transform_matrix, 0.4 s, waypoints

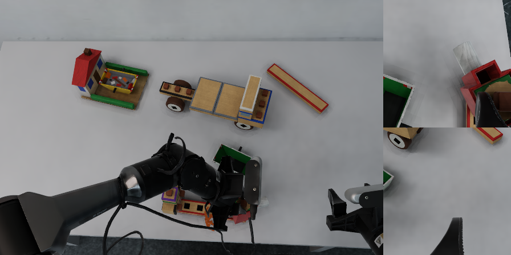R 167 -275 168, 77 11 -64, 15 -99 1, 64. L 156 -66 124, -9 -50 -86, -99 14 2, 28. Camera 1 -6 849, 41 6 -91, 1 -100 -6
right matrix: 0.627 0.148 0.765 0.167 0.104 -0.989 0.107 -0.275 0.772 0.013 -0.635 0.168; gripper: 0.064
left matrix: -0.107 -0.990 -0.091 0.156 -0.855 0.138 -0.500 -0.066 0.507 0.025 -0.861 0.124; gripper: 0.028

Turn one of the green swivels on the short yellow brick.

right matrix: 0.632 0.158 0.758 0.172 0.117 -0.987 0.108 -0.274 0.766 0.021 -0.643 0.172; gripper: 0.065
left matrix: -0.075 -0.995 -0.070 0.163 -0.858 0.100 -0.505 -0.048 0.509 0.023 -0.861 0.144
